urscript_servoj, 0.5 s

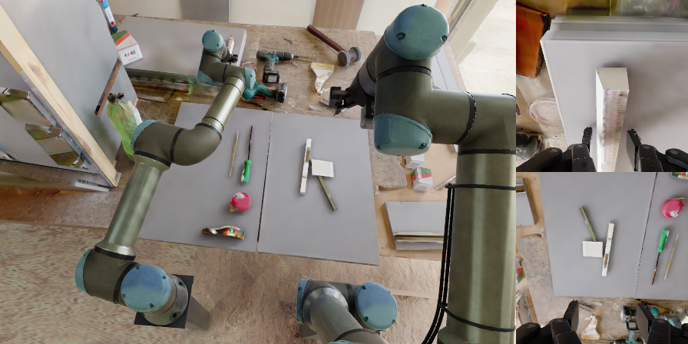R joints 89 -113 85 -85 -90 -1, 378 -181 614, 39 0 -92, 0 100 0, 61. L joints 77 -16 21 -133 -84 -7, 1047 228 177, 61 -3 -79, 5 100 0, 38. Camera -127 18 1151, 51 1 -86, 7 -100 2
servoj([1.5461, -1.9757, 1.4830, -1.4859, -1.5706, -0.0096]) # right
rq_move(77) # right
servoj([1.3472, -0.2845, 0.3718, -2.3205, -1.4746, -0.1242]) # left
rq_move(146) # left

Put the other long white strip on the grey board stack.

rq_move(76) # right
servoj([1.3020, -0.6209, 0.8389, -2.4498, -1.4501, -0.1553]) # left
rq_move(133) # left
